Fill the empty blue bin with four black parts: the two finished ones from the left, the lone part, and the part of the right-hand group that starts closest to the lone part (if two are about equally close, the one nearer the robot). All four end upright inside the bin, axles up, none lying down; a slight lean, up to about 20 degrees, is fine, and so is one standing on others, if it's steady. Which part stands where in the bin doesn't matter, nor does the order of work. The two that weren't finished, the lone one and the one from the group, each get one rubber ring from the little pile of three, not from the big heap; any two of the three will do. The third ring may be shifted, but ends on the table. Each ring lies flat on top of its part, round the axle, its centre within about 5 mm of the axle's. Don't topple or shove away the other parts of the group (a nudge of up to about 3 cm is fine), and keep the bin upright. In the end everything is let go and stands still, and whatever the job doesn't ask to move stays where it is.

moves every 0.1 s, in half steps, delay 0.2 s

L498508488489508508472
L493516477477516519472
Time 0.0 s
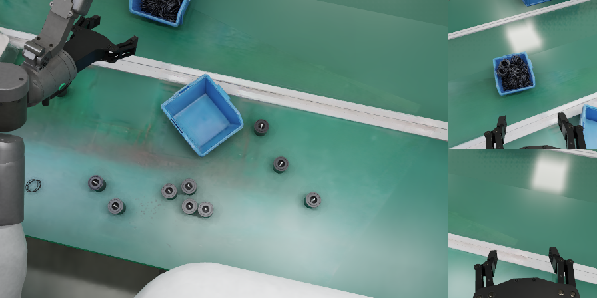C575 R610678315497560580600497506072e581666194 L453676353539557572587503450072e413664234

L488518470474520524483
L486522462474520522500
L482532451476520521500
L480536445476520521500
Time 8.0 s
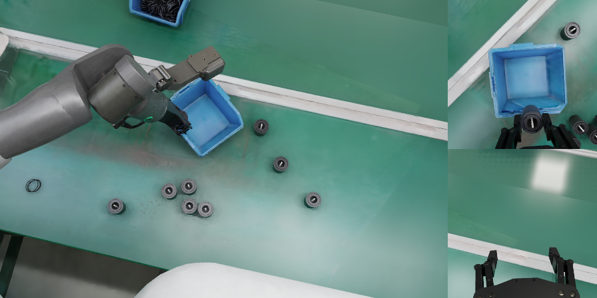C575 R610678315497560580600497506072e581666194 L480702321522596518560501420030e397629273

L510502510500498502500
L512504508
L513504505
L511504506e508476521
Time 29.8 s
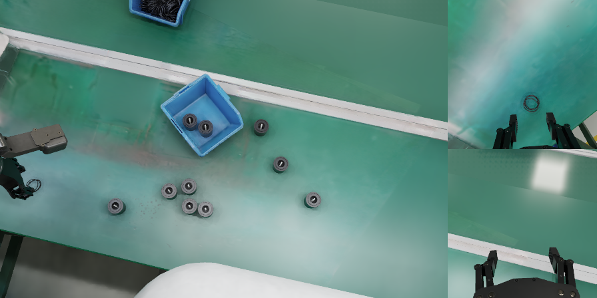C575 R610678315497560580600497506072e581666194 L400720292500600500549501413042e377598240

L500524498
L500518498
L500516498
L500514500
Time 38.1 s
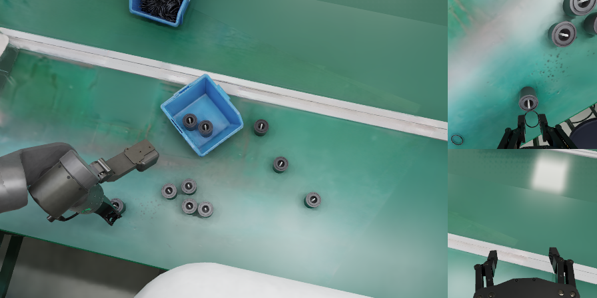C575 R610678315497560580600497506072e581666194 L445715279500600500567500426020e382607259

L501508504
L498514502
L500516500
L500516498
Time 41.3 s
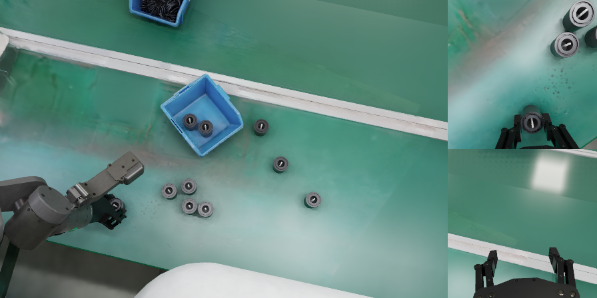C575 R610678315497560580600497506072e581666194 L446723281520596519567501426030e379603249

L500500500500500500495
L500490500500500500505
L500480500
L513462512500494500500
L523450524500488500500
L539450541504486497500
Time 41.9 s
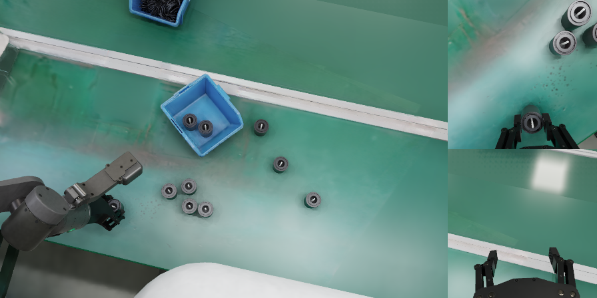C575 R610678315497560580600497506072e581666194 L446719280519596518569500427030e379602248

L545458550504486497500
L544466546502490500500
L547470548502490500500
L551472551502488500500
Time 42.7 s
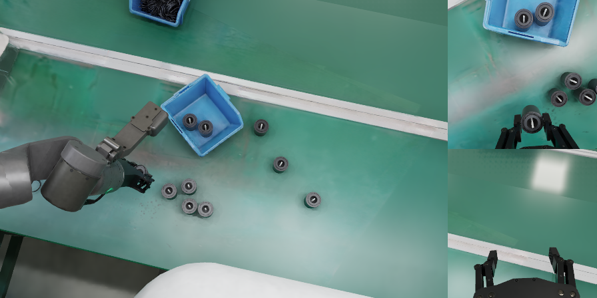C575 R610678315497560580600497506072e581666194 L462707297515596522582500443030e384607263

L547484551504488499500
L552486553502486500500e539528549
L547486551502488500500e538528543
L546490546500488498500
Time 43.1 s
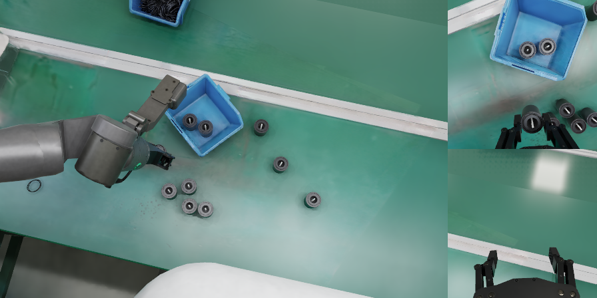C575 R610678315497560580600497506072e581666194 L470704305513596524587501451030e391610273

L542494542500488500500
L539492541502490500500
L531494532502492500500
L519494521
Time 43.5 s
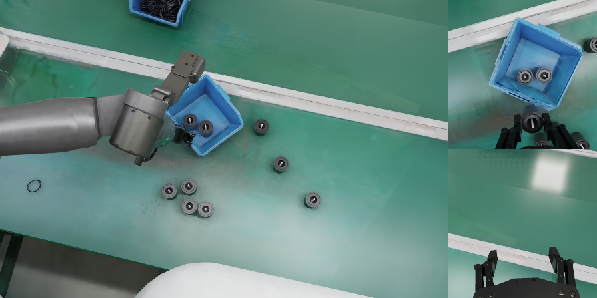C575 R610678315497560580600497506072e581666194 L480703315511596525592500460030e399615282

L516498517500496500500
L516502517500494500500
L516502517502494500500
L513502514500494498500
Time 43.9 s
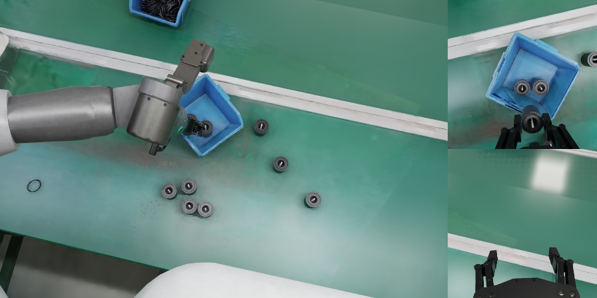C575 R610678315497560580600497506072e581666194 L483703319509596526593501464030e403616285

L512504510
L513504512500496500500
L514504509500496500500
L512502508500496500500
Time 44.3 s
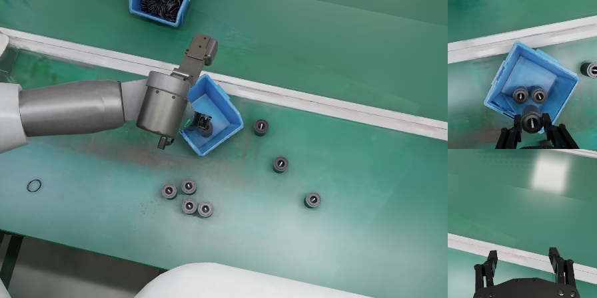C575 R610678315497560580600497506072e581666194 L485704321509596526594500466030e405617287

L505500503
hold
hold
hold
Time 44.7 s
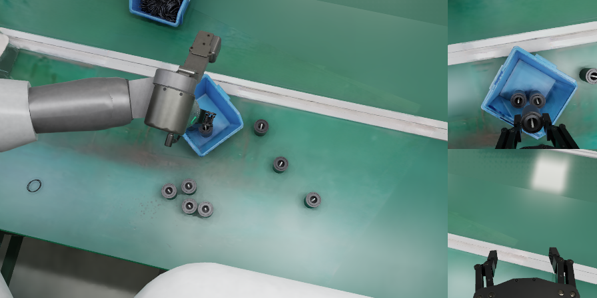C575 R610678315497560580600497506072e581666194 L486704322508596526595500468030e408618288

L506504519500504500500
L509510541500510500500
L509520551502514500500
L509528553502514500500
L504520528500508502500
L500528508
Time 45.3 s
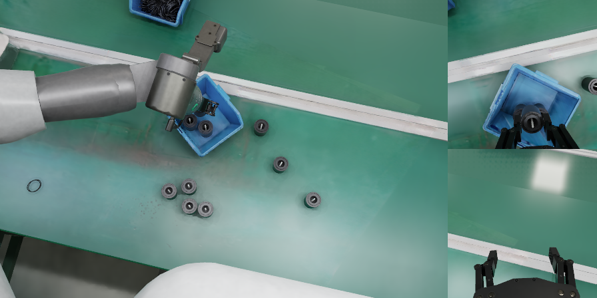C575 R610678315497560580600497506072e581666194 L489708331512596526592500460030e410618290

L500538500
L499540496e505526495
L500530498e505524495
L501524496
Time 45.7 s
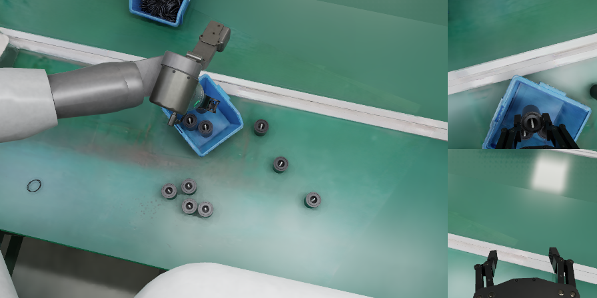C575 R610678315497560580600497506072e581666194 L488714332511596526591501459030e412621291

L502520500
L502518500
L500516500
L500510500
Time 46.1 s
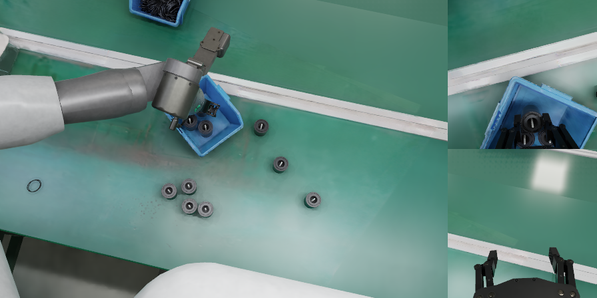C575 R610678315497560580600497506072e581666194 L489718332511596526591501459030e413624290

L500510500
L502512500
L502512498
L502506498
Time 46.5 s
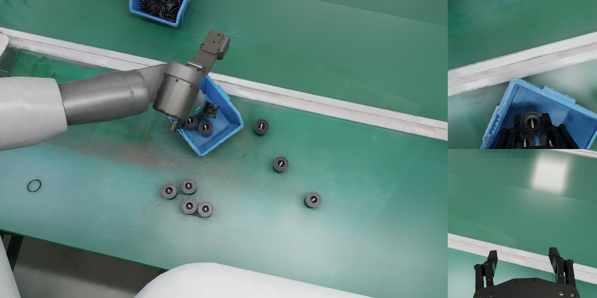C575 R610678315497560580600497506072e581666194 L488721332511596526591501459030e414625290

hold
hold
hold
L500500500500502500514
L500500500500500500506
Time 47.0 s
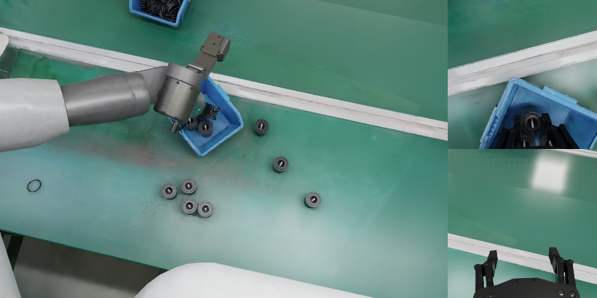C575 R610678315497560580600497506072e581666194 L488721332511596526591501459030e414625290

hold
hold
hold
hold
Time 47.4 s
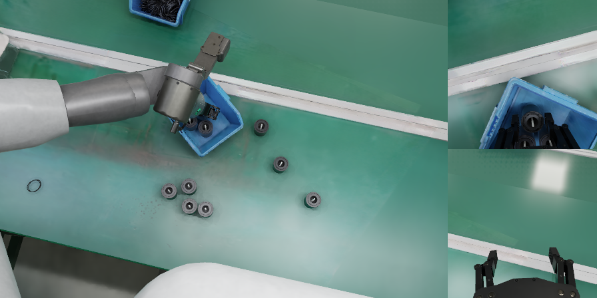C575 R610678315497560580600497506072e581666194 L488721332511596526591501459036e414625290

hold
L499482496
L496466493
L496454493
L496454491
L477456486498506500500
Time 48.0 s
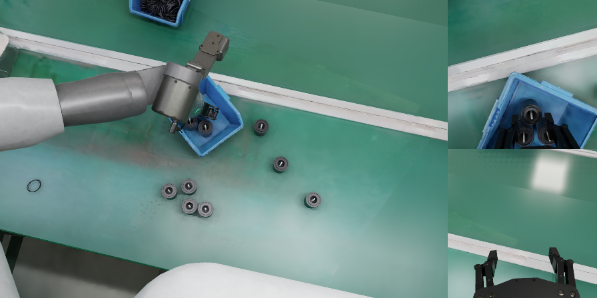C575 R610678315497560580600497506072e581666194 L488717331510596525591501460036e412623289

L456456483496512503500
L441470480496512503500
L439484474496510503500
L433492471497510505500
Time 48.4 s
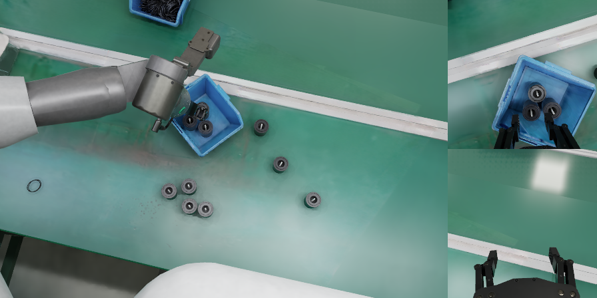C575 R610678315497560580600497506072e581666194 L480709326511597522589501454036e404618285

L458494482498508502500e467494468
L456498483498506502500e468496466
L443500473496510503500
L430502468495510503500
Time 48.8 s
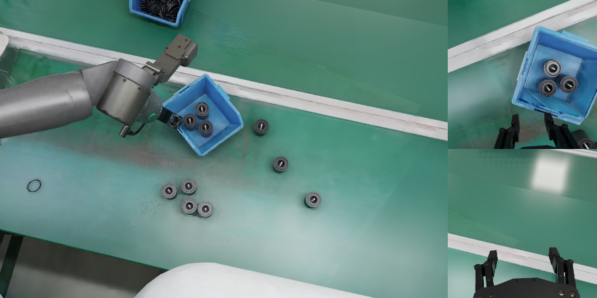C575 R610678315497560580600497506072e581666194 L470708322510597520586502448036e396615278

L455502479496506503500
L455504479496506503500
L445504471496512503500
L430508466495510505500
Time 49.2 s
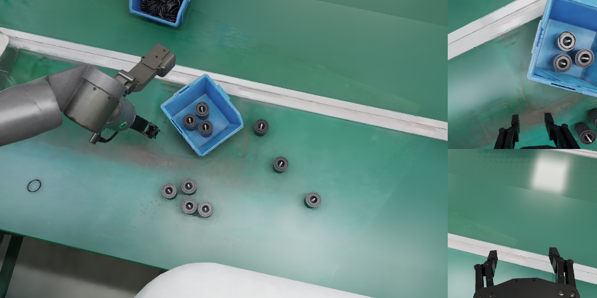C575 R610678315497560580600497506072e581666194 L460708318509598517583502444036e390612272

L454506477495506503500
L454506477496506503500
L441506473496510503500
L430510466493510506500
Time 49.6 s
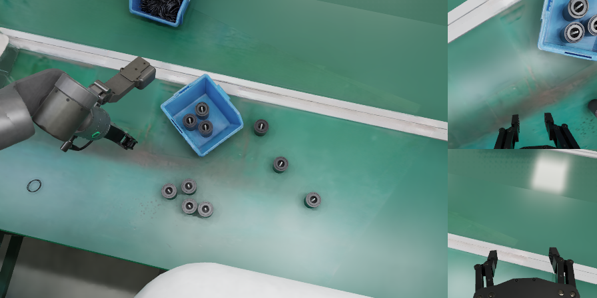C575 R610678315497560580600497506072e581666194 L448709313509599515578502437036e385609264

L454506477496506503500
L456506476496506503500
L443508471495510503500
L432512467495508505500
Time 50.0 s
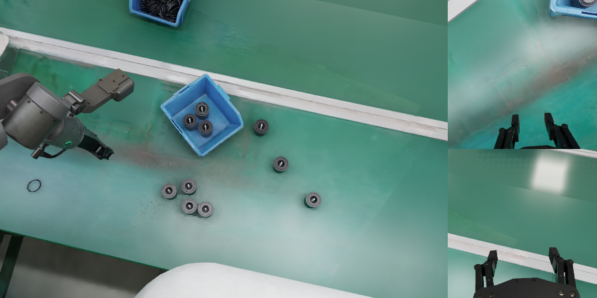C575 R610678315497560580600497506072e581666194 L438710309507599511574502433036e382606257

L454508477497504505500
L454510477496506503500
L441512473495510503500
L428514468495508505500
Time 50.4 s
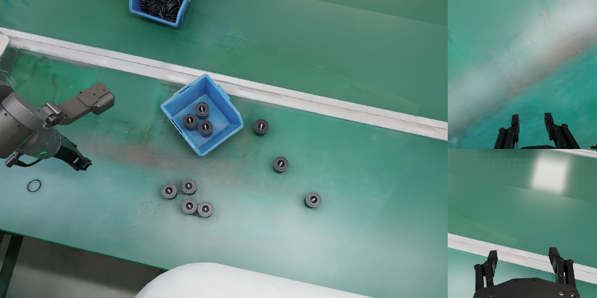C575 R610678315497560580600497506072e581666194 L427712304506599509570502428036e379603251

L455508481
L454512477496504503500
L446514476495510503500
L439514472495506505500
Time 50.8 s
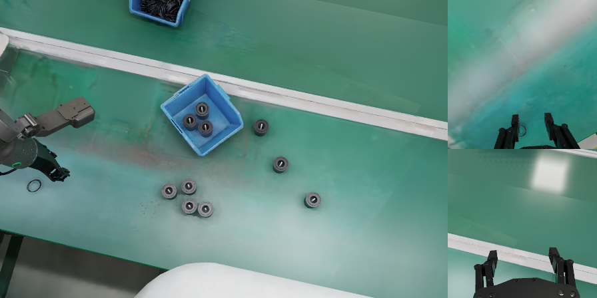C575 R610678315497560580600497506072e581666194 L417714299504600506565502424036e378600245

L453512479496504503500
L472508485
L478508490498504502500
L478510490498506502500
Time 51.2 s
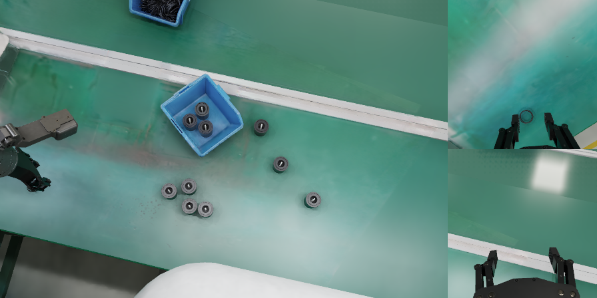C575 R610678315497560580600497506072e581666194 L408717295503600503561501421036e377598242

L475512487496504503500
L480510490
L484508491498502502500
L484506493498504502500
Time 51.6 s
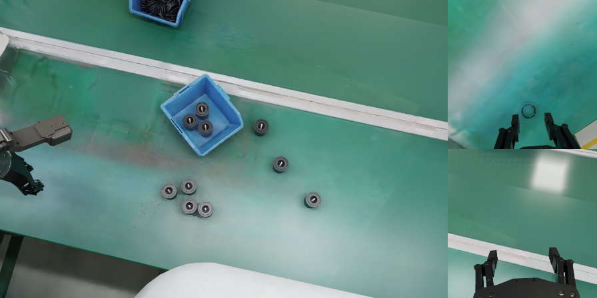C575 R610678315497560580600497506072e581666194 L404719293502600502558500419036e377597242

L484506493
L484508493498502502500
L486506493
L493502495
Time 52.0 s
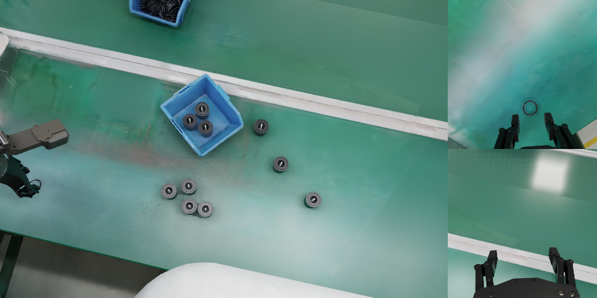C575 R610678315497560580600497506072e581666194 L401720292500600501557500418036e377597242

L498502498
L498500498
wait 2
L498512498500502500507
L500520498500502500507
L500522500498500500505
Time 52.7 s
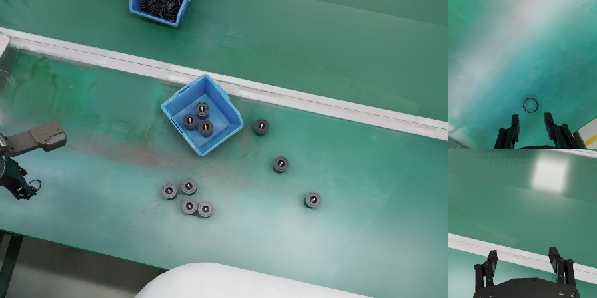C575 R610678315497560580600497506072e581666194 L400721292500600501556500417038e377598242

L502518500
L502516500
L502514500
L502512500
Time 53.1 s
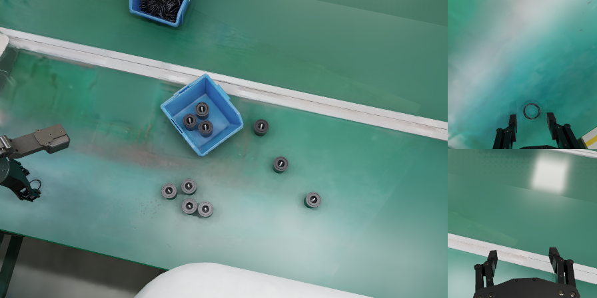C575 R610678315497560580600497506072e581666194 L400725292500600500556500417043e378599244

L502510500
L502510500
L500506500
hold
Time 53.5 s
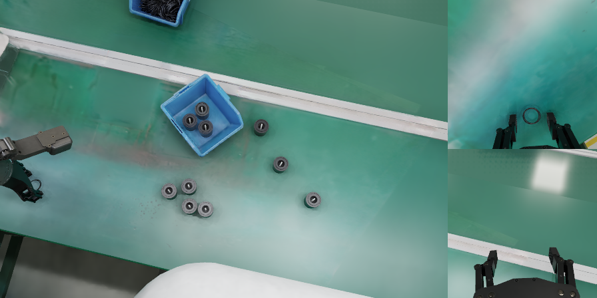C575 R610678315497560580600497506072e581666194 L400727292500600500556500417043e378600246

hold
hold
L502502500500500500476
L502502500500500500476
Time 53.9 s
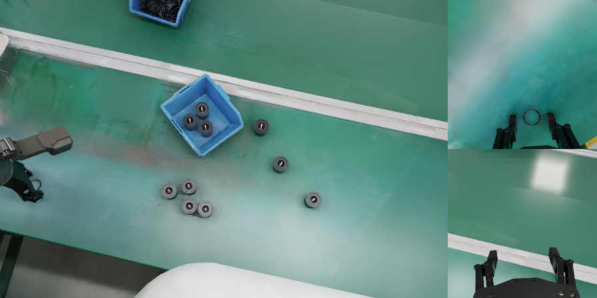C575 R610678315497560580600497506072e581666194 L400727292500600500556500417043e378600246

L500500500500500500485
hold
hold
hold
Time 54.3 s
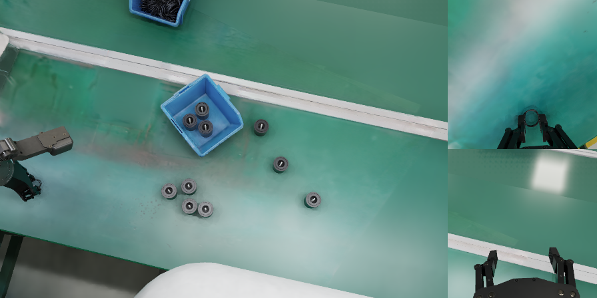C575 R610678315497560580600497506072e581666194 L400728292500600500556500417019e378600246

hold
L500490500
L500480500
L525472501502506500500
L547468502502512500500
L567472500502516500500
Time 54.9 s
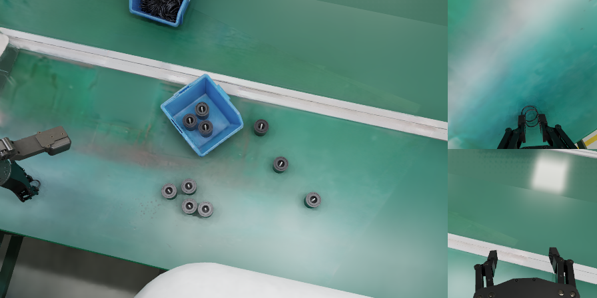C575 R610678315497560580600497506072e581666194 L401725291500600499556500417019e378599245

L573480499502518500500
L571484499500516498500
L570486502500516498500
L574486501502518500500
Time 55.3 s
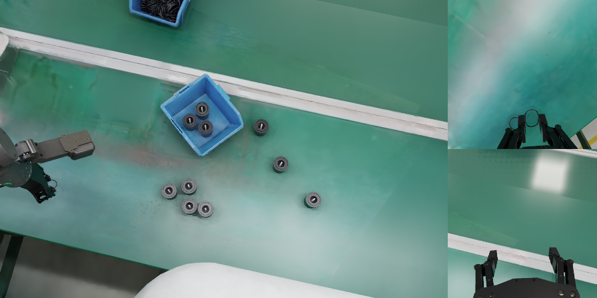C575 R610678315497560580600497506072e581666194 L413721290499600500547500412019e378600246

L571488499502516500500
L571488499502516498500
L575490499502516498500
L571490498500516498500
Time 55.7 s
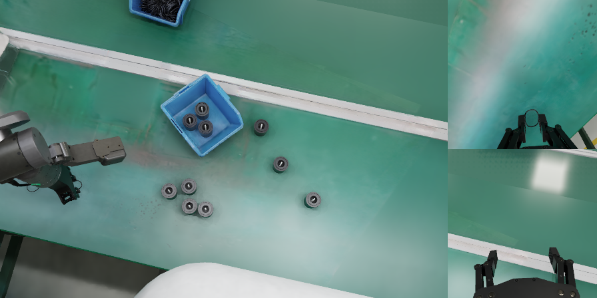C575 R610678315497560580600497506072e581666194 L426718290499600500537500407019e379603251

L571490498500516498500
L573490499502516500500
L571490498502516500500
L571490498502518498500
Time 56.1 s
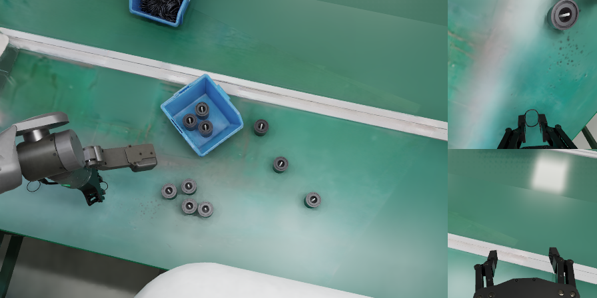C575 R610678315497560580600497506072e581666194 L441717289499600500525500403019e383609260

L571490499500516498500
L567492498500514500500
L543494501502510500500
L533494501502508500500
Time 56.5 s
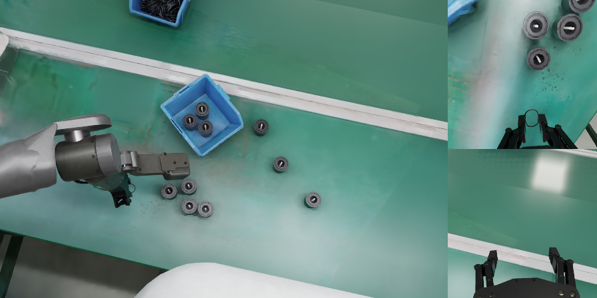C575 R610678315497560580600497506072e581666194 L453716288500600499516499401019e388613267

L533494499500508500500
L531494504502508500500
L523496503502506500500
L519498502
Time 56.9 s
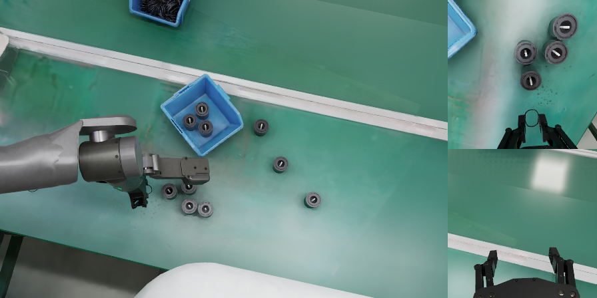C575 R610678315497560580600497506072e581666194 L462715287500600500510500400019e393615275

L517498503500504502500
L515498503502506502500
L513496505
L513496501500504500500
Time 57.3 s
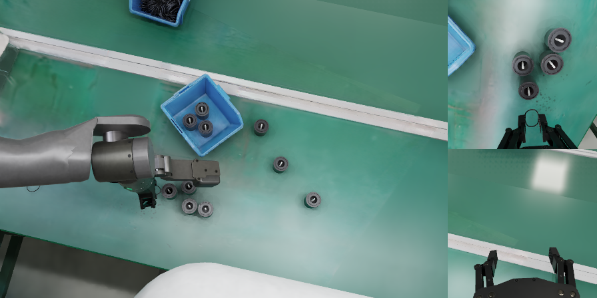C575 R610678315497560580600497506072e581666194 L465715287500600500507500400019e396614279

L513498501
L507498503e511486516
Le506486511
L500498508
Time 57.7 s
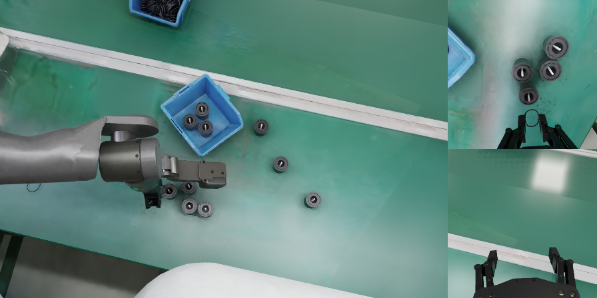C575 R610678315497560580600497506072e581666194 L467714287500600499505499400019e398614281

L501500504
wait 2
L511500504
L519500504
L518508500
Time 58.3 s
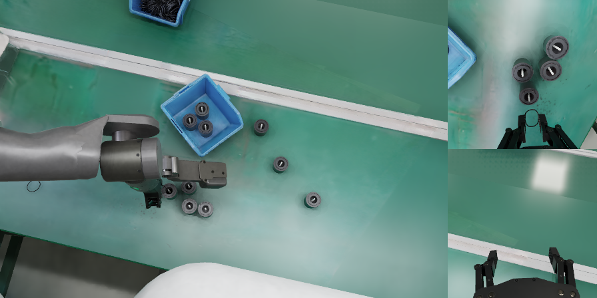C575 R610678315497560580600497506072e581666194 L468714288500600500505500400019e400613283

L516512499e525492523
L514514497e526484527
L505506505
L498508502
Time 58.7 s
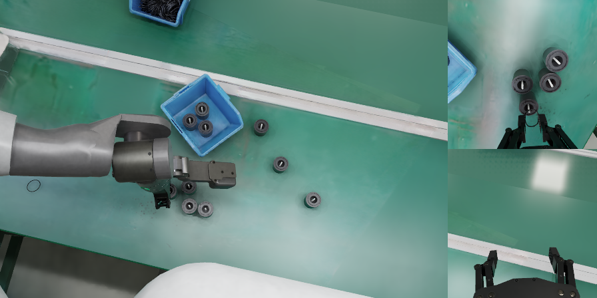C575 R610678315497560580600497506072e581666194 L472716287500600500505500400019e403613286

L498512500
L500514500e518482517
L499516496e523476520
L497510505
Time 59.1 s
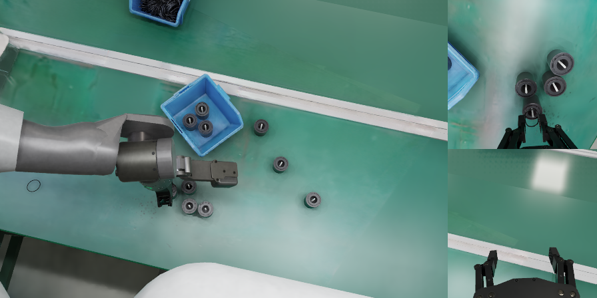C575 R610678315497560580600497506072e581666194 L472718287501600499505499400019e405612288

L496504503
hold
hold
hold
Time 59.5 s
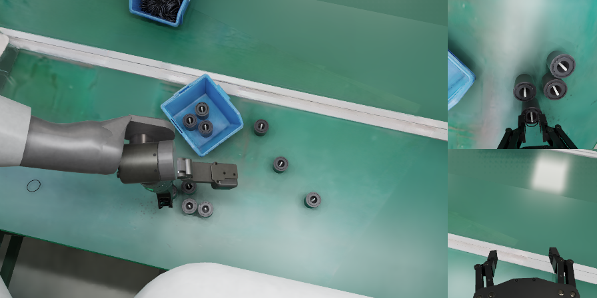C575 R610678315497560580600497506072e581666194 L472719288500600500505500400019e408610290

L500500500500500500525
L500500500500500500525
L500500500500500500515
hold
hold
